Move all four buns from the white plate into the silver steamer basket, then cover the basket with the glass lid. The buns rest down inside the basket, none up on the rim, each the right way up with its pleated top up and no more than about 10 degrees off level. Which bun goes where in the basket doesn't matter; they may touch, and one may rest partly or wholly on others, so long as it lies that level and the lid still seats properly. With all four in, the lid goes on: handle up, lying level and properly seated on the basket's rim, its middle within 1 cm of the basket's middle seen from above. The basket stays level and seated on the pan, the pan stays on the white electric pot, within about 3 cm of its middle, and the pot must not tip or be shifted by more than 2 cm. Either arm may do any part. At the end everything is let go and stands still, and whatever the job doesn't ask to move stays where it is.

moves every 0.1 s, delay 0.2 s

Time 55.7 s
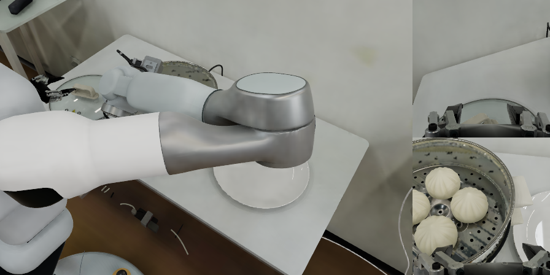C550 R483683421530578555589499454090e527593326 L379706486554541574568529433061e282646365

R520507464506504497500 L495502511497510506500
R519508463506504498500 L495503510496510506500
R519509462505504498500 L495502511497510506500
R520508463505504498500 L494503511497509506500
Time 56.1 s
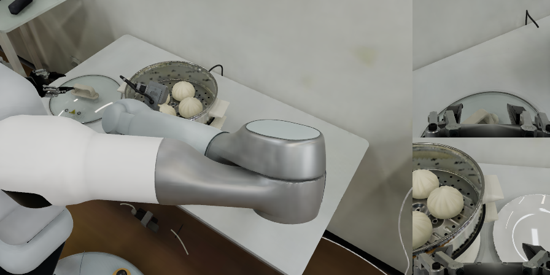C550 R491684409536570562587499451090e526596306 L378707489561549562555530422061e277641376

R521508463505504498500e474512429 L495503511496509506500
R522508462505505498500e468509431 L496501511497510506500
R522510460505505498500 L495501512497510506500
R522509461505505497500 L495501512496510506500
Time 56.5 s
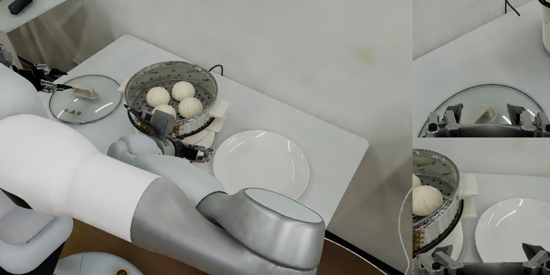C550 R498685399540563567587499450090e519600284 L377708492565557551542529414061e274636387

R524509460504506497500 L496501513497510505500
R523509461505505498500 L495501514497511506500
R524508461505505497500 L495503513496512507500
R520508467503505497500e478485481 L496501512497509505500
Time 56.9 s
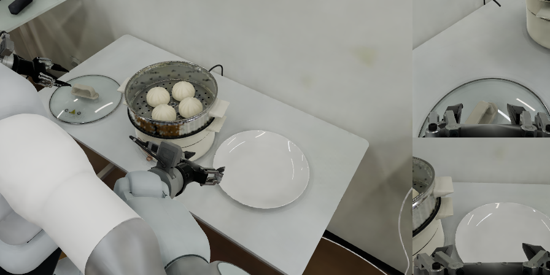C550 R506686385545553572585500447090e504599261 L376709496567566535523526406061e274628402

R509506482e494489496 L495503512496510506500
R500505494 L495505511494513508500
L494502518495514509500
L493504516496513508500
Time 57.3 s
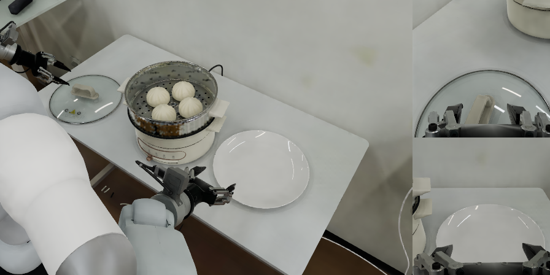C550 R511688377549550571582500443090e497596254 L375710499566572521507522403061e276621415

L491503512498508506500
L496501512497510506500e514542507
L498501515495513507500e524554512
L505495518498506502500
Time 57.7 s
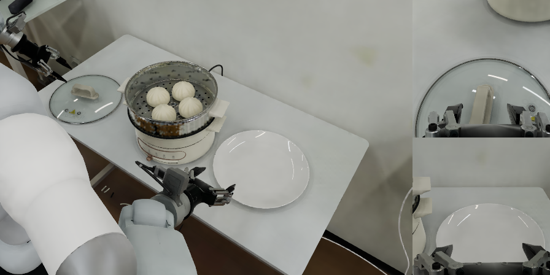C550 R511688377549550571582500443090e497596254 L372712502560580504487515402061e283615430

L503494517499505501500
L497501508497509504500
L500500511497508504500
L501498510498505502500
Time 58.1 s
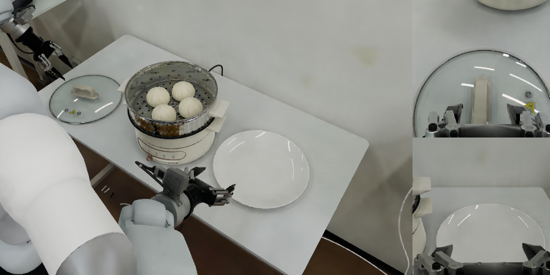C550 R511688377549550571582500443090e497596255 L371712506553584490471507405061e291630435

L501499509498505502500
L498502507497507504500e518498518
L501500509497507503500e520495521
L499500507499504503500
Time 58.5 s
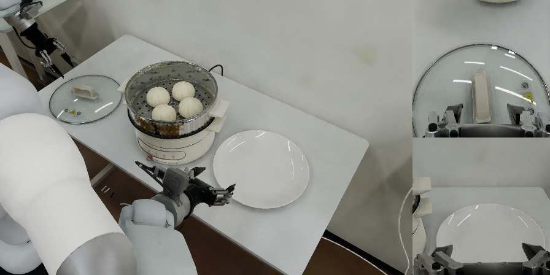C550 R511688377549550571582500443090e497596255 L371713509548586482461502408061e299634441

L500500504
hold
hold
hold
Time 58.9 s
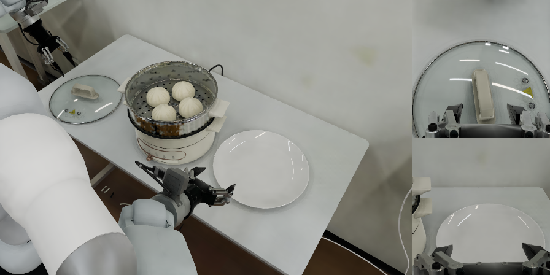C550 R511688377549550571582500443090e497596255 L371712511545587480458500409061e302633445

L505511496500496500490
L510521492500492500490
L513529486499493500493
L514530487499494500500
L515528488499495500500e499503498
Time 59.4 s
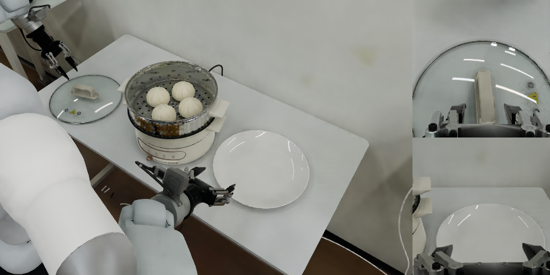C550 R511688377549550571582500443090e497596255 L374720509546587484466501406051e301634443

L514525490e503503501
L511524493
L508514498500500500460
L503505499500500500460
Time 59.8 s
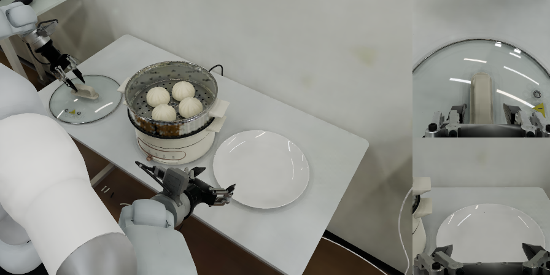C550 R511688377549550571582500443090e497596255 L379729506547587485470500404051e301636442

L499500502501500500460
L500500500500500500479
L500500500500500500478
L500500500500500500478
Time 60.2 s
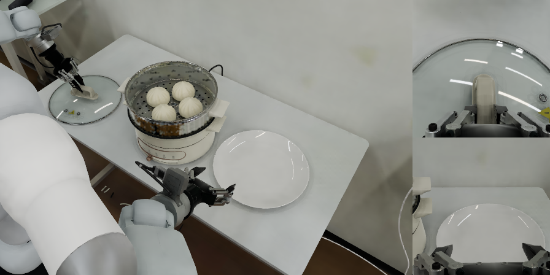C550 R511688377549550571582500443090e497596255 L381732505547587485470500404022e302637442

L500487500
L500474500
L501456502
L504445504
L506440505502500498490
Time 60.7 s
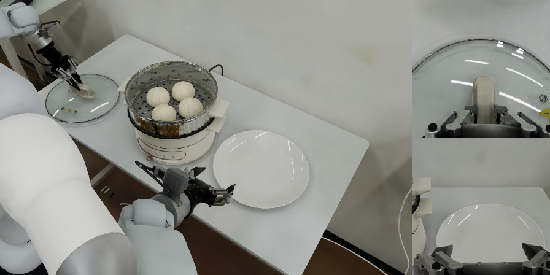C550 R511688377549550571582500443090e497596255 L379724504546588484471498404022e300634442

L506441504
L505462503
L504483504
L503496501
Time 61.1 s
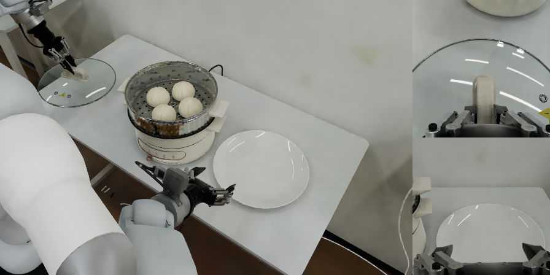C550 R511688377549550571582500443090e497596255 L380705505546587485471499404022e296627442

L503496501
L503496501
L503496501
L503496501
L502497501
L501498501
hold
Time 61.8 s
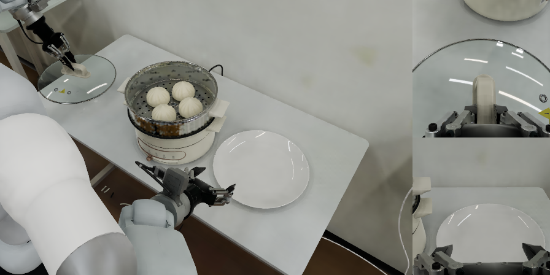C550 R511688377549550571582500443090e497596255 L380705505547587485471500404022e296626442

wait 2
L506486497500497500490
L512473494500494500490
L518459492501492499490
L520453489501491500490
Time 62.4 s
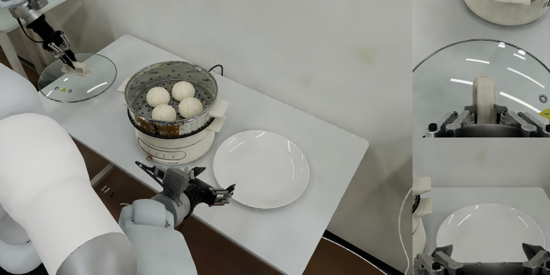C550 R511688377549550571582500443090e497596255 L382701504548587487474499403022e295625442

L523451487501491500490
L526450487501490500490
L532456485501490500490
L537463482502491496490e493446503
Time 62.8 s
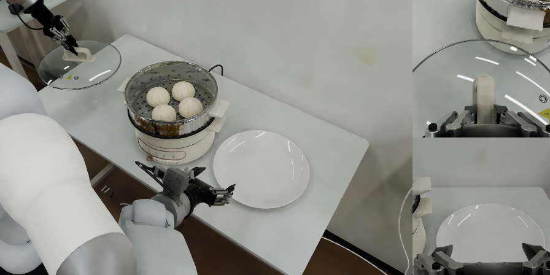C550 R511688377549550571582500443090e497596255 L391682500549587494489499401022e292618441

L520481488501495499490e496445503
L507491494500494503490e499449503
L514493492500491503490e506433505
L523492488500488503490e513421506
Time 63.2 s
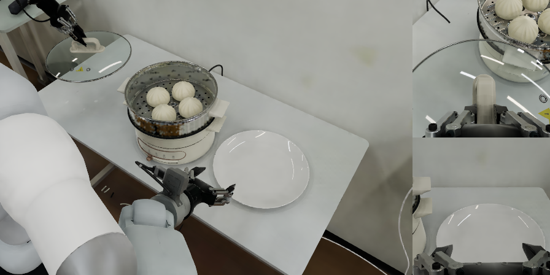C550 R511688377549550571582500443090e497596255 L402671495551586498497499400022e292605443

L529491484501486503490e520416507
L517492490502486504490e517423502
L513495493502484505490e517432501
L515498493502484505490e520444502
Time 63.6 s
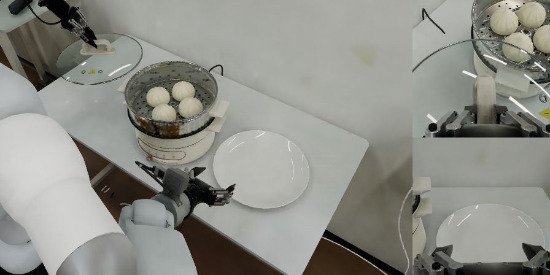C550 R511688377549550571582500443090e497596255 L415669488553585499502498400022e297590446

L520500487502490504490e523464506
L515503490501496501490
L519503490501497500490
L526502489501494501490e528478510
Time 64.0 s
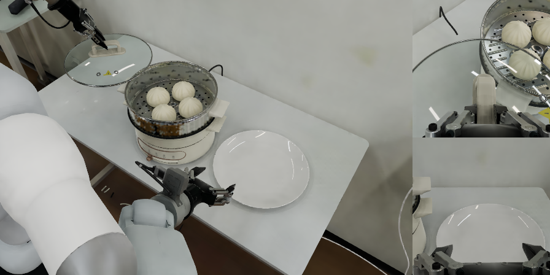C550 R511688377549550571582500443090e497596255 L421668485549587508518499402022e304574449

L534500482501494500490e537471511
L519502490501496501490
L517503491501496501490
L526503490501494500490
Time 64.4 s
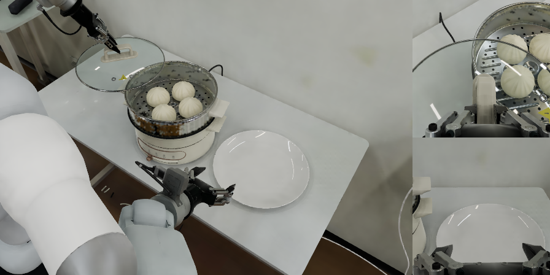C550 R511688377549550571582500443090e497596255 L432668480548587513526499404022e314567452

L534501484501494500490e545474506
L520502490500496501490e535475500
L518501493501497501490
L525501493501493500490
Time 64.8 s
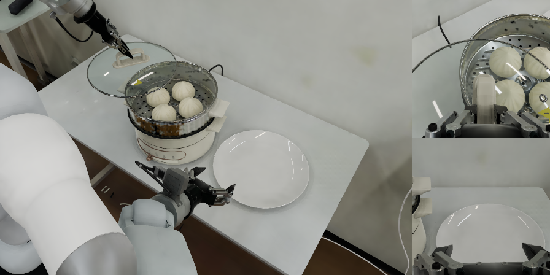C550 R511688377549550571582500443090e497596255 L442668474547587516535499406022e327560455

L534500487502493500490
L522501492501496500490
L522500493501496500490
L528500493501493500490
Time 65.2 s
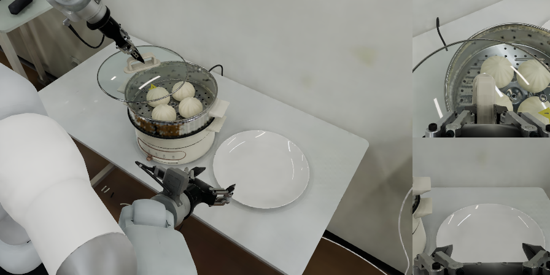C550 R511688377549550571582500443090e497596255 L452669469544587520542499409022e341555455

L534499487501494499490
L523500493501496499490
L518500496501497500490e517508505
L517500498501496500490e516511506
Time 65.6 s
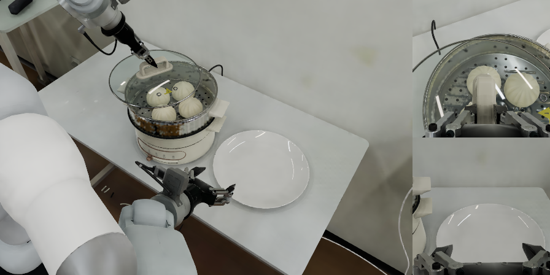C550 R511688377549550571582500443090e497596255 L463669463543587523550499413022e354554456

L519499496501496499490
L515499497501497499490
L512499499e508511506
L510500501501498500490e505515508
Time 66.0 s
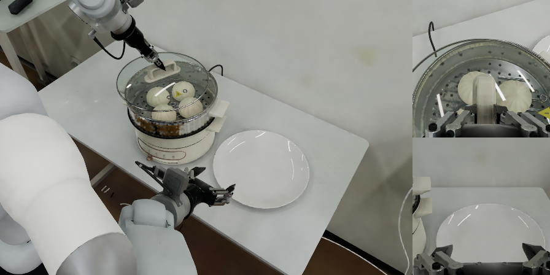C550 R511688377549550571582500443090e497596255 L468669461541587526554499416022e360556457

L509500501
L509499501501498499490
L508499501
L508500501501498499490e504515507
